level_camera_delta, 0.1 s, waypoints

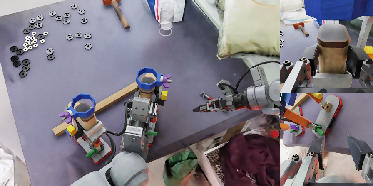R 205 884 505, -74 65 16, 66 67 34, 37. L 21 772 512, 17 18 97, 98 0 -18, 42. Camera 1030, 0 84 55, 100 0 0

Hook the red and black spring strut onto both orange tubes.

R520515514507492476501 L501500500501500499486
